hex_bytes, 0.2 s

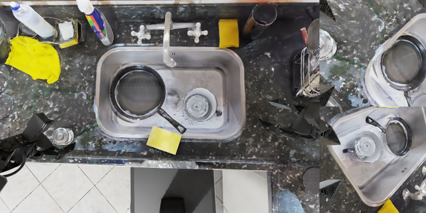R 310 736 78, -54 76 36, 54 -1 84, 67. L -379 769 6, 24 93 26, 73 0 -68, 108. Camera 1017, -6 99 13, 100 6 0

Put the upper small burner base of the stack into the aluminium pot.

8008008008008008005F073B79580082377B7C300D
